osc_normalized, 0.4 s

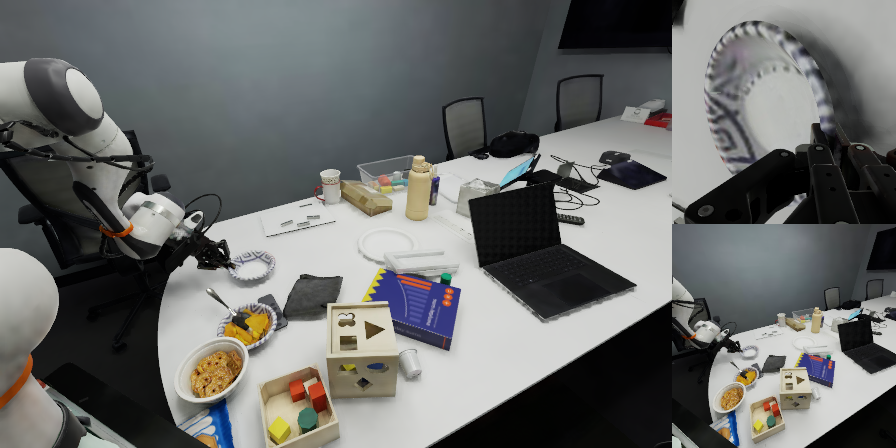R 565 251 36, 34 -52 -78, -44 65 -62, 9. Camera 23 -415 646, 77 38 -51, 42 -91 -5

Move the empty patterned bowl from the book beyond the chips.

[-0.001, -0.003, 0.002, -0.011, 0.007, 0.009, 1.00]
